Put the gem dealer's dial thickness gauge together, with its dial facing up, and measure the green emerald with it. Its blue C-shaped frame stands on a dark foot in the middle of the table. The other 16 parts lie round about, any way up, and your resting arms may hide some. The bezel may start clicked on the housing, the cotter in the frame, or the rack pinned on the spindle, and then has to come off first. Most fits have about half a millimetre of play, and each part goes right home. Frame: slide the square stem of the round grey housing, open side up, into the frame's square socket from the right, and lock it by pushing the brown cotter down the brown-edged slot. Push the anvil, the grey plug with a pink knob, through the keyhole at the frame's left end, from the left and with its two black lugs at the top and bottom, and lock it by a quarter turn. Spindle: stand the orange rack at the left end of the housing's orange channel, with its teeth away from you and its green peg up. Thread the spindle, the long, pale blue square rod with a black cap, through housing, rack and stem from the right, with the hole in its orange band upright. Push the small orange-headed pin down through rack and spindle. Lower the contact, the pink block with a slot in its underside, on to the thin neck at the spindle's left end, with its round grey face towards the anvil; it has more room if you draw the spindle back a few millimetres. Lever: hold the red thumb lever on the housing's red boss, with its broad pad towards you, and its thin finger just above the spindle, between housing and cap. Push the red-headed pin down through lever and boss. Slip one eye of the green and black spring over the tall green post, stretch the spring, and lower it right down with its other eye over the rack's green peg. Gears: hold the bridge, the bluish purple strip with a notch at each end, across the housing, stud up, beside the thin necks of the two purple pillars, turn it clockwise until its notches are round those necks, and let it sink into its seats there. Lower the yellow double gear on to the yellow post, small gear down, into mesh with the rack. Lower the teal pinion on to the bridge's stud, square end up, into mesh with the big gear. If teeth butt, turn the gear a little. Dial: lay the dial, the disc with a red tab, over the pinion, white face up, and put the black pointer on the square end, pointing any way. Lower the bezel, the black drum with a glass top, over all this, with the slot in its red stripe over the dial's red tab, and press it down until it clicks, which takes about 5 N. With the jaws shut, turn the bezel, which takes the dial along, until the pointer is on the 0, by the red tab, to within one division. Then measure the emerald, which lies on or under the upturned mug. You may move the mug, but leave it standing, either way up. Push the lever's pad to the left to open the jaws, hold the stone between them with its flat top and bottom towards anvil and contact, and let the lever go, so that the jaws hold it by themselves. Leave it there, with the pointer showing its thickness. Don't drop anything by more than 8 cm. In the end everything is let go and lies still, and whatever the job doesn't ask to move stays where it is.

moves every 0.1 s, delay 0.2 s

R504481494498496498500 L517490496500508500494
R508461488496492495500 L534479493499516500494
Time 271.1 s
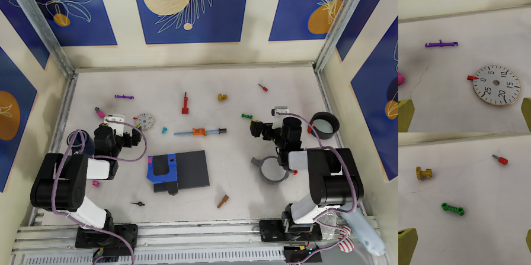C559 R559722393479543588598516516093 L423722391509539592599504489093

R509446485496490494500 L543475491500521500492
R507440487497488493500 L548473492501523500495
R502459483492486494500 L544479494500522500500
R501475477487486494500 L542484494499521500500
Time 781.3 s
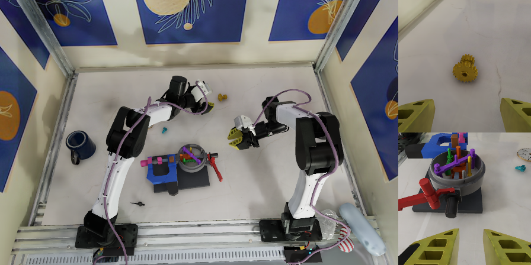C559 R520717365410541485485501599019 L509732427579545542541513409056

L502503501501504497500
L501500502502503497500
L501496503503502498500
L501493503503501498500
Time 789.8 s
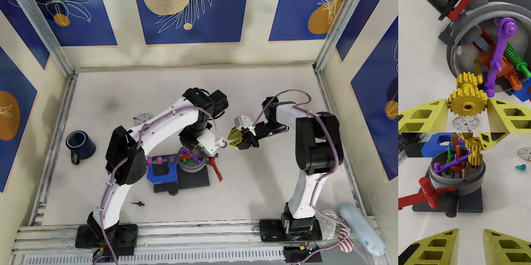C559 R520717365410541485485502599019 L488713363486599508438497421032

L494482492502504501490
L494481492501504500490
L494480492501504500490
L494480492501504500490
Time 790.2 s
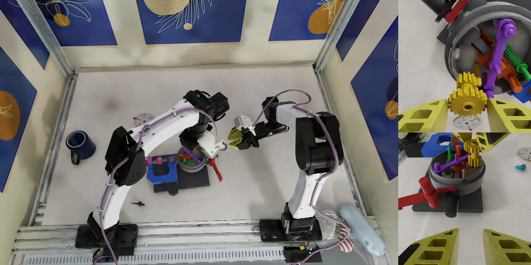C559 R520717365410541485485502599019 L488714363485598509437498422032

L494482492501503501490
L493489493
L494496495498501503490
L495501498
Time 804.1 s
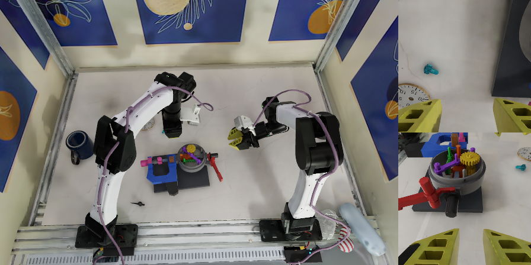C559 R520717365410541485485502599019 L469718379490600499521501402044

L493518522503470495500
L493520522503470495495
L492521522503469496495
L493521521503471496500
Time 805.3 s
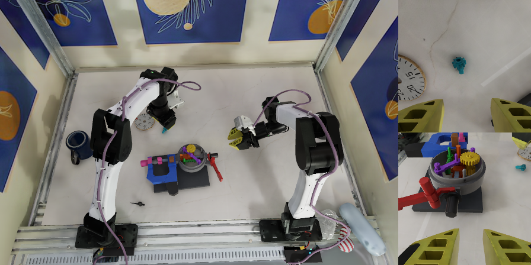C559 R520717365410541485485502599019 L460727391499600498575500433039

L497515510501488498500
L499514508501491499500
L501511507501493499500
L502510506501495499500
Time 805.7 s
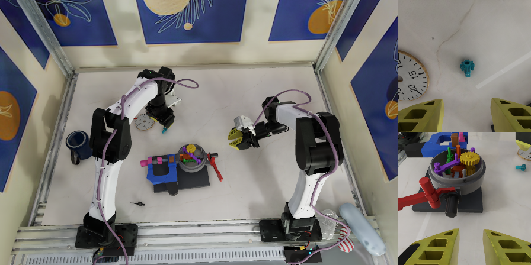C559 R520717365410541485485502599019 L458728393499600499580500440039

L502509505501496499500
L502509506502496499500
L502508506502496499500
L502508504501497499500
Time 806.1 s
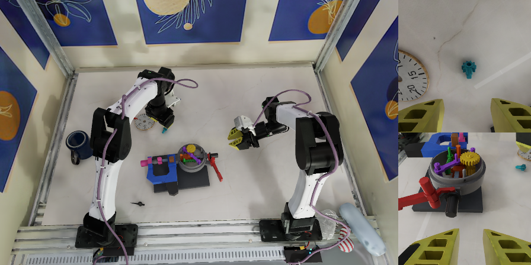C559 R520717365410541485485502599019 L458729393499600499582500442039

L501507501
L500506499
L499503499
hold
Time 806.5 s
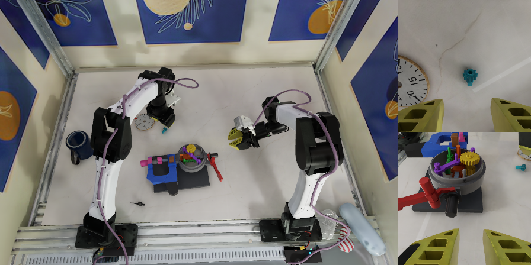C559 R520717365410541485485502599019 L459731394501600500583500444039

hold
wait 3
L503505502502501499500
L506511505504501498500
L507515505504502498500
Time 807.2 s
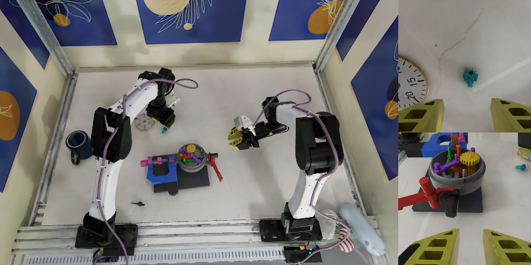C559 R520717365410541485485502599019 L459731394501600500583499445039

L509512505504502498500
L508509505504502498500
L507508504503502499500
L505508502
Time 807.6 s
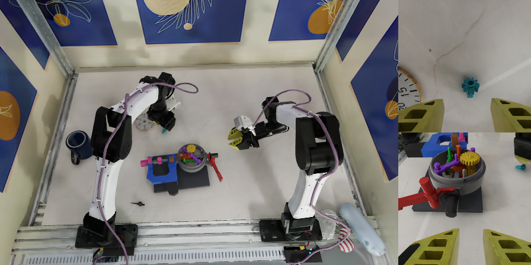C559 R520717365410541485485502599019 L459737394501600501583499445039

L505507503
L504509502
L504509502
L504507501
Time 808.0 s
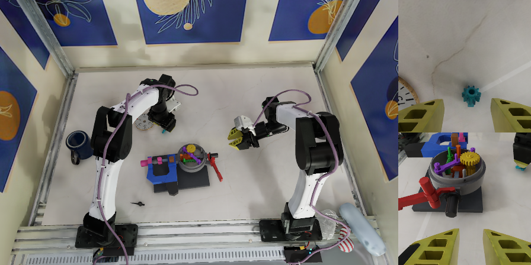C559 R520717365410541485485502599019 L459739395502600502583500445039

L504507500
L503507500500502500500
L503506499
L504503500
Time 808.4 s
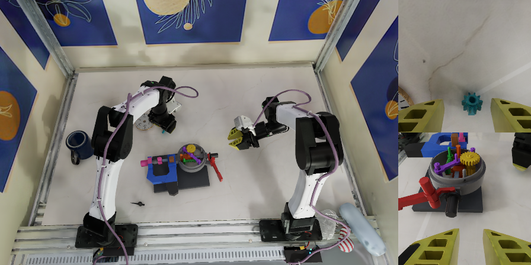C559 R520717365410541485485502599019 L459742395502600502583500445039

L504501500
L504500500
L504500500
L504500500
L503500500
L503500500
L503500500
L503500499
L503500499
L502500499
L502500499
L502500499
L502500499
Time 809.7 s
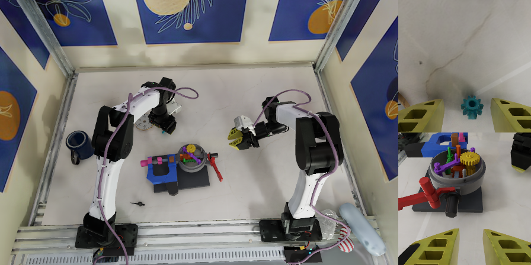C559 R520717365410541485485502599019 L459743395502600501583499445039

hold
hold
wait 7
L498500501
L495500501
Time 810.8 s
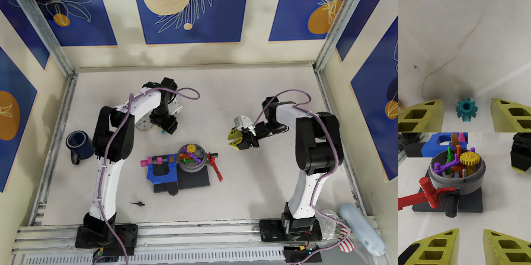C559 R520717365410541485485502599019 L460743395502600502582500443039

L495500502
L496500501
L497500501
L498500500
L498500500
L498500500
L498500500500499500461
L498500500500499500461
L498500500500499500483
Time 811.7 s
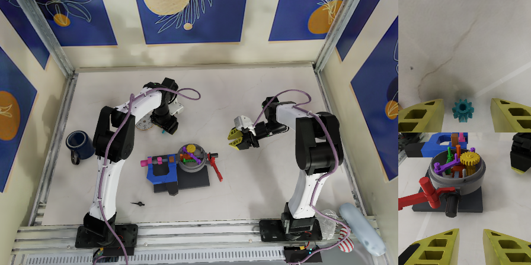C559 R520717365410541485485502599019 L461743394502600502582499443028

L498500500500499500483
L498500500500499500483
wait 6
L501486500499496498490
L503472500499493497490
L508469500498486493490
L514468501499482489490
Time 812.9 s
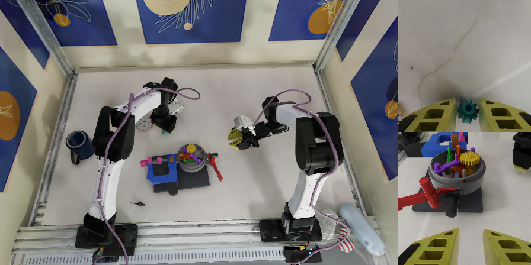C559 R520717365410541485485502599019 L461743394503600502582499443017

L520470501499479486490
L523471500498477485490
L524469501498476484490
L525468502498476483490
